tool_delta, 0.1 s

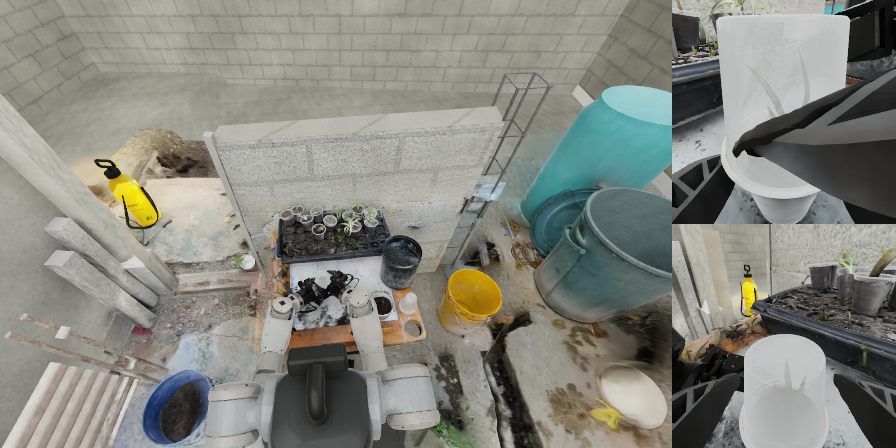R -90 1154 644, -66 34 67, 71 0 70, 81. L -89 1209 646, 67 34 66, 70 0 -72, 62. Camera 1249, -2 77 64, 100 2 0

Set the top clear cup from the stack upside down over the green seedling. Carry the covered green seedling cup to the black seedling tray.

R500500480500500500501 L500500500500500500498
